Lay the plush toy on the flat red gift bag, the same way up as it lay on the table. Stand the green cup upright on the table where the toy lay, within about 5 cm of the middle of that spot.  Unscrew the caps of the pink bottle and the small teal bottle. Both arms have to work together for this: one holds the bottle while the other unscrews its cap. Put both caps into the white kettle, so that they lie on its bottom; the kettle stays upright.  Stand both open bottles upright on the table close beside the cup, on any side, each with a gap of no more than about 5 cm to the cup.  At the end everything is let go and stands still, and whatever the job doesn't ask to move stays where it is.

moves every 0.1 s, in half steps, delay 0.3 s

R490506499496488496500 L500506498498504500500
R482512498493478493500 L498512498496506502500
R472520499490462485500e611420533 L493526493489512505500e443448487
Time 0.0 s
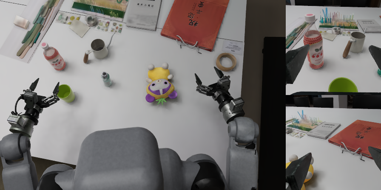C572 R567736362467527590594499535089e591746208 L403732350520523595598498479089e403747195

R460528495486448478500e640388559 L491538489485520504500e423428487
R459538493483442472500 L485556486481526508500
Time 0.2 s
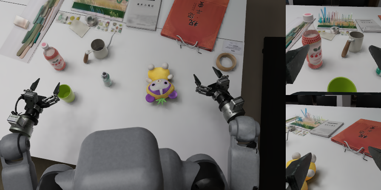C572 R565736362462529588591498540089e595743209 L403733350522524595597498477089e401745195

R460536495485440474500 L482564484479528510500
R460534499487440472500 L478566483477530511500e415418522
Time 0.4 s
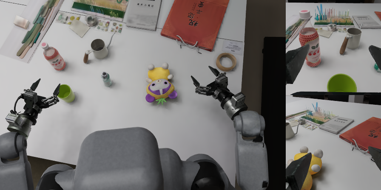C572 R561738361450534580584495555089e605736213 L404735349528527592596498471089e395741194

R460534501489442471500e579376630 L478566483476532513500e414412532
R456534499496442469500 L478568483478532516500
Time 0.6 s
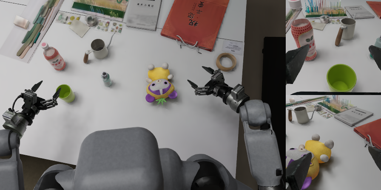C572 R556741360438544565569492572089e618725222 L404740347537534586592499461089e387733195

R456538495498440470500 L480568484480530514500
R457538493498440470500 L484560486482526512500
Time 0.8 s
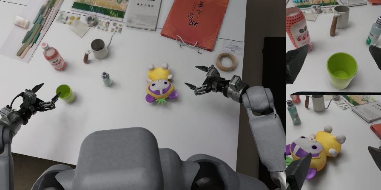C572 R550745359429554544546488588089e628710238 L402748345547545576585499447089e377724198

R462540496502440466500 L485552488485522510500
R462542496504442466500 L489536491489514507500
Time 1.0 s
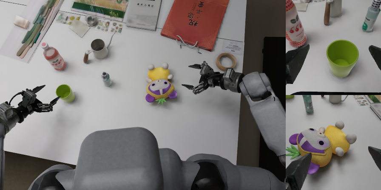C572 R546747359426560532529485594089e632699249 L401753344552550569580500440089e372718202

R461544491504444468500 L491524495493508505500
R468534494505456476500 L496510498
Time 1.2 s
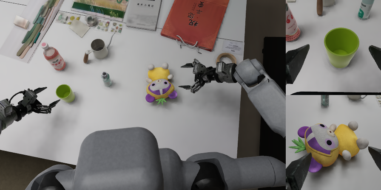C572 R541750359427566517506482598089e632680265 L400758343556556561574500432089e367713206

R476522495504468484500 L498504498
R490512497501484492500
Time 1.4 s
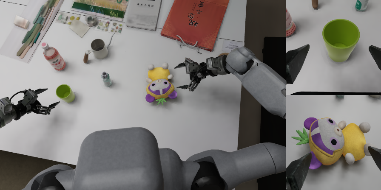C572 R537754358433574504484480597089e627664279 L399761342557560556571499429089e364710209

R496504500
hold
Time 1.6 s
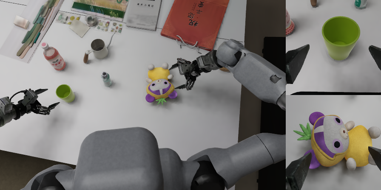C572 R534756358439579496468480593089e621658289 L399762342557560555570499428089e364710210

hold
hold
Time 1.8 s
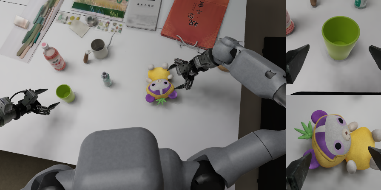C572 R533757357441580494464481591089e619656292 L399762342557561555570499428089e364710210

R485502492 L509516505
R470504484 L519530510
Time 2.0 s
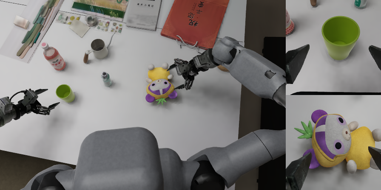C572 R533757357441580493464481591089e619656292 L399762342557561555570499428089e364710210

R454524479 L535546524
R448546476 L546552538
R464570478 L541544531
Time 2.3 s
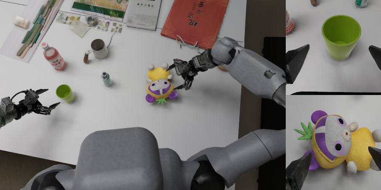C572 R531758357441580494464481591089e619656292 L400764343557561555570499429089e363709211

R480582484 L530534522
R491566489 L513518512498500500460
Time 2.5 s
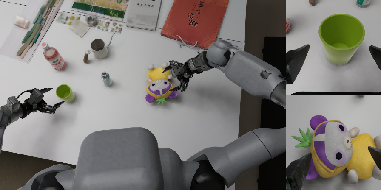C572 R526760356441580494464480591089e618656294 L404769346557560556570500429089e362708214

R495548493 L504506502498500500460
R498524500 L500500502500500500460
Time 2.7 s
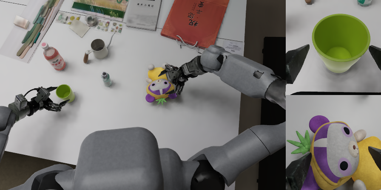C572 R523768354441580494464480591089e616657298 L408773349557560555570499428089e359705219

R500508498 L500500502500500500460
R502504498500500498460 L498500502500500500460
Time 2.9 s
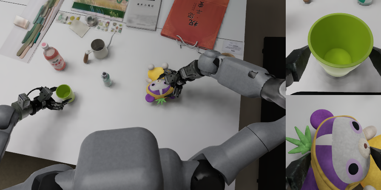C572 R522774353441580493464481591089e615659301 L409775350558561555570499428075e358704221

R502502500500502498460 L498500502500500500460
R500502498500500500460
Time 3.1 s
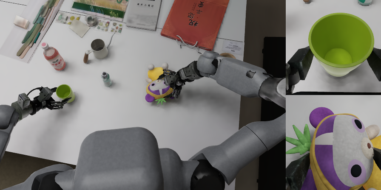C572 R522775353441580493464481591089e614660302 L409775350558561555570499428070e358704221

R500502498500500500460
R502502498500500500460
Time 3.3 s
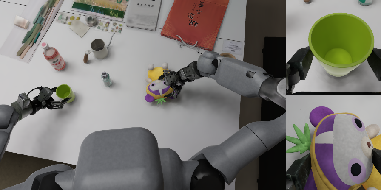C572 R522775353441581493464481591083e614660302 L409775350558561555570499428070e358704221

R502502498
R502482500 L502480500
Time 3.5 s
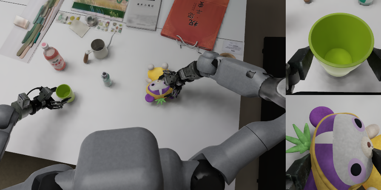C572 R522775353441581493464481591083e614660302 L409775350558561555570499428070e358704221

R500460500 L502458500
R504426517500506500490 L528440499502502500490
R508402535502512502490 L553438494502506500490
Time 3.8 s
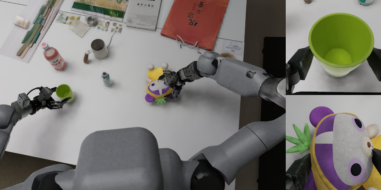C572 R522775352441581493463481591083e614659301 L409774350557561554570498428070e358704221

R523426577506526503490 L598460489502512498490
R538462607504536500490 L624484486502514500490
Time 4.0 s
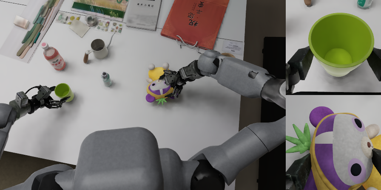C572 R523771352442581493464483592083e615658299 L409770350557561554570498428070e358704220

R554486625502544500490 L643498482500516500490
R555490633504548500490 L645498483500518500490
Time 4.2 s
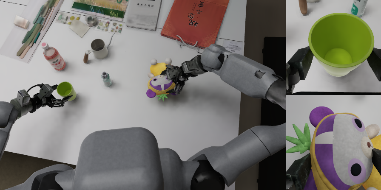C572 R524763357441581496470482594083e617657296 L416764350558561554568499427070e358704221

R557494632502548500490 L641504484498518502490
R555494631502546500490 L654498496500518500490e534662556
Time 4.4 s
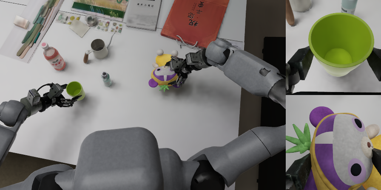C572 R529760368441581505484482597083e617657296 L429763349561560552565499424070e357700225

R557494634502548500490 L670484506503520494490e545658582
R555494631502548500490 L658480508505520495490
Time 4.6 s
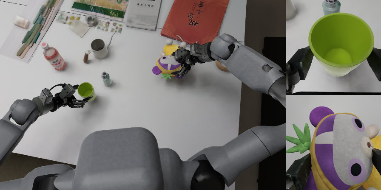C572 R535760381443581516502482598083e617657297 L440765347562562548562499421070e355700232

R555494631502546500490 L641488514504518498490
R555494631502546500490 L641490516502516498490
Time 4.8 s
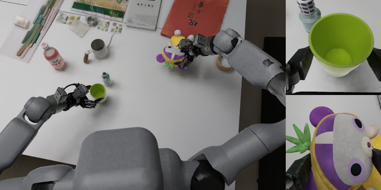C572 R541760394447581526519482596083e615658300 L456765347565562544557498418070e359716238

R555494633502548498490 L636496524500516500490e518472657
R553494633502548498490 L632502525500516502490e534468659
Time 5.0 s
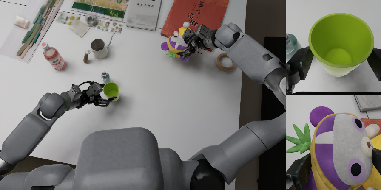C572 R547760407452581535536482592083e612659304 L471764348568561540552499414070e364727248

R551492633502546500490 L629502531502516502490
R555494631502546500490 L631502533502516502490
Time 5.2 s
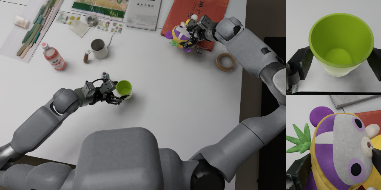C572 R553760420459581543551482584083e609660309 L486763351571560537547498412070e367728262

R552500621502544500490 L615508536500514502490e573488617
R544506610502538500490 L599514536502512502490e571488595
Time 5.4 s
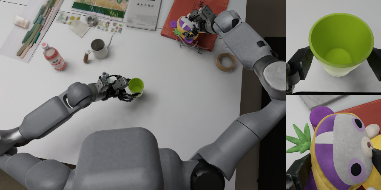C572 R560759436470581550568482571083e602663316 L503763354573560532541498409070e373726281

R528536572502524498490 L557540527502506502490
R513560540502512498490 L529560513
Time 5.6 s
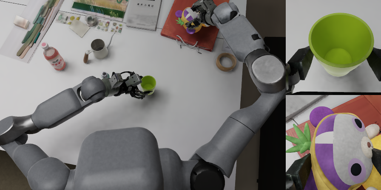C572 R564760446476581554577482562083e597666321 L513763356575560529537498407070e379726290

R504558515 L506558503
R501538508 L505540495e498480514
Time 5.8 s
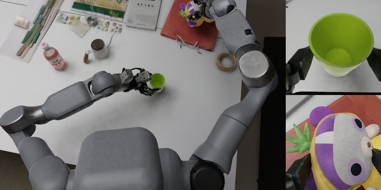C572 R568761455483581556583481552083e591670326 L522765360575560526534499406070e385725298

R499510506 L502516498e496472516
R498500504 L496506504
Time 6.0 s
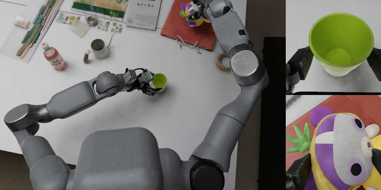C572 R569768457486581557585481549083e587675329 L524771361575561526533500406070e387726300

R498498504 L498504502
R498496504
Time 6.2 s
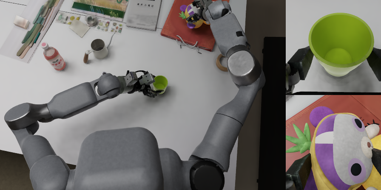C572 R570771458486581557585481549083e586677330 L525774360576560526533499406070e387725301

R498496504
R498496504
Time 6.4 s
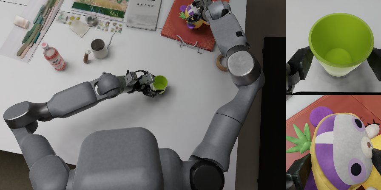C572 R570771458486581557585481549083e586678330 L525774360575560526533499406071e387724302

R498496502
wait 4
R500500500500500500514 L498502500500500500519
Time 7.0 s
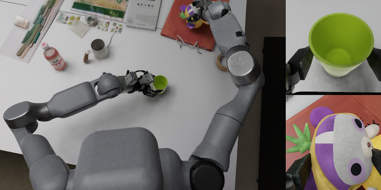C572 R570771458486581557585481549083e586678330 L525774360575560526533499406071e387724302

R500500500500500500507 L498502500500500500520
R500484500500500500505 L492496497500500500516e489470509
R500468500 L489484495500500500507e483460508
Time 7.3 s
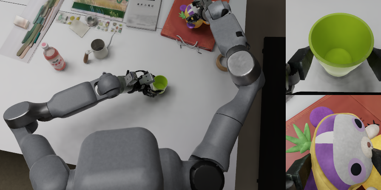C572 R569771458486581557585481549083e586678330 L525774360575560526533499406071e387724302

R500426500 L473466491
R498394496 L466452484
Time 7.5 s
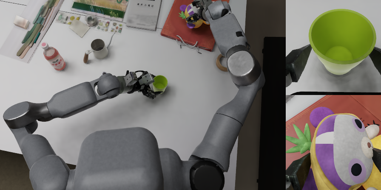C572 R569771458485581557585481549087e587677330 L524775360575561526534499406085e386723302

R477402475505496505500 L444430479500510500500
R453430450509494509500e552430450 L428414478502516504500e440406477
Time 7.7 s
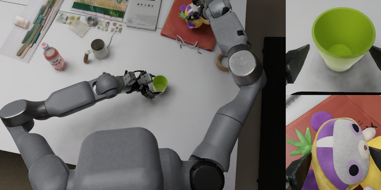C572 R569767458485581557585481549088e587675329 L522774360574562526534499406088e384719302

R426472413509488513500e566444437 L429430504502532516495e471386511
R412492393511484511500 L442458511501552526495
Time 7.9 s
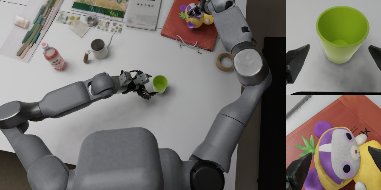C572 R568756457485580558585481549088e590669327 L517770358574562524532498405088e380714300

R403508382510486515495 L438472535505556529491
R397508381510486517495 L435476539506556531493
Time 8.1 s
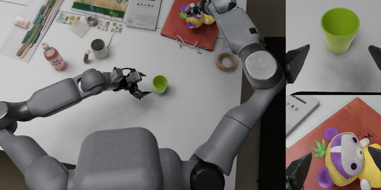C572 R562750452480577561585483550088e596663321 L509763356574565518524499403088e375705299

R395508381510484517494 L435478539508556531490
R397510383510484515500 L437476537511558529493
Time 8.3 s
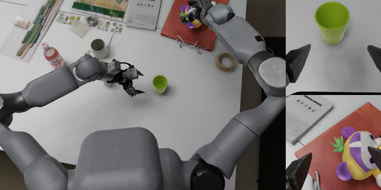C572 R554749442474573563583484553087e603661314 L503760356569572502503500400084e377695303

R399516383510486517500 L435476537515558530491
R399518383510486517500 L440476533517558528494
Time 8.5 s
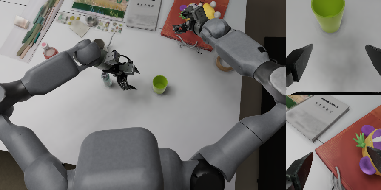C572 R544749430467568565582486556084e610661308 L497758358560580489481501402079e382687309

R403528380508486517500 L440476529521558527491
R403532380506486517500 L440478529523558525493
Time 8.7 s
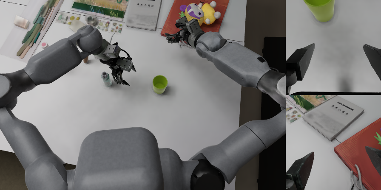C572 R533750420460563567579488560082e614663304 L490756361547586481459502409074e388680314

R405540380506486515494 L441476525524560523490e526436501
R405540382506486515494 L441476523524560519493e517432494
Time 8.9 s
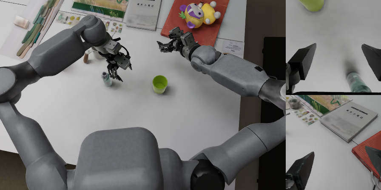C572 R521751406451555568577490563081e617667300 L482754364530593478435503424068e394673317

R405546380504488517494 L437478525528560519491
R405548382504488517500 L441480519528560517493
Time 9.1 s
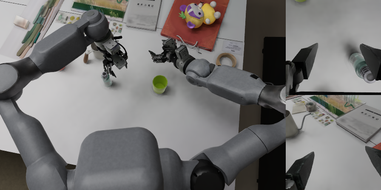C572 R511753395445549567574492566080e618669300 L476752367518597481420503440063e397668318

R405554380504486515500 L461484509519546510493
R405554380504486515500 L473486505513530508500e494456479
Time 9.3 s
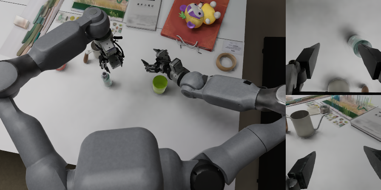C572 R504755387441544567573494568076e617672302 L470751369510599486411503454059e397663317

R410560407503488512500e442572564 L488492501507516505500e508450485
R413564431501490510500e430576564 L494494497502506504500
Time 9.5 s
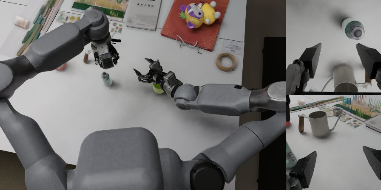C572 R494758377435538566570496571074e614676307 L465749371502600495404501473054e396660315

R434552478499496506500 L500500496
R449544506 Le511472493
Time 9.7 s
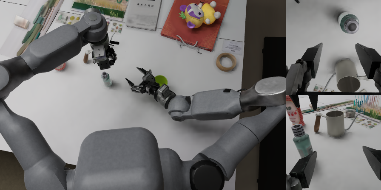C572 R485762366431532564567497574074e609682313 L462748372500600498402500481051e395657313

R476522515 L502498498e511472493
R491508505 L498494500
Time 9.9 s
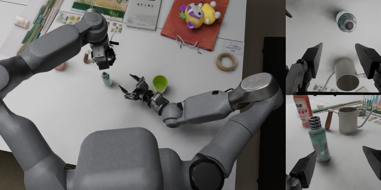C572 R477767361428529563565499576074e603688319 L462748372499600499402499482051e396654313

R500504500
L504500496
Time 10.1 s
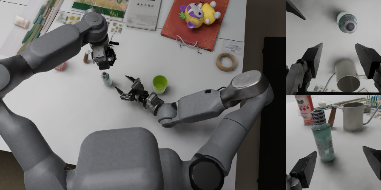C572 R473771362428529562565500576074e598691322 L462748372500600498402499482051e397652313

hold
hold
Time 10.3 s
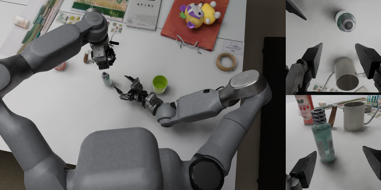C572 R472771363428529562565500576074e597692323 L462748372499600499401499483051e397651312

hold
hold
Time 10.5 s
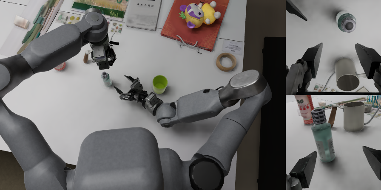C572 R472771363428529562565500576074e597692323 L462748372499600499401499483051e397651312

hold
hold
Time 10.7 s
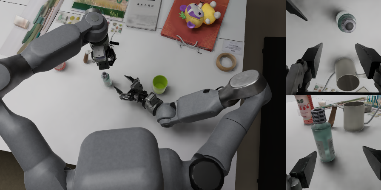C572 R472771363428530562565500576074e597692323 L462748372499600499401499483051e397651312

R489502489 L495506493
R475504477 L489512487
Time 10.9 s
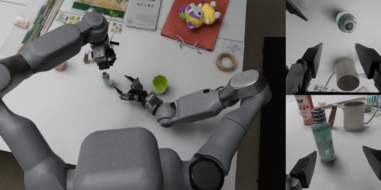C572 R472771363428530562565500576074e597692323 L462748372499600499401499483051e398651312

R451510484500498502491 L477526475
R439514501500498502491e433510538 L472538465e470500478
R443518526500500500488e429502540 L481546470500500500493e481504488
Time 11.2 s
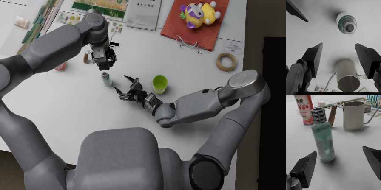C572 R470772361428529563566499575074e595694324 L461749370499600499401499483051e396651312

R443518536500498498492 L490544485500500500493
R455514539500498500492 L497536494500500500492
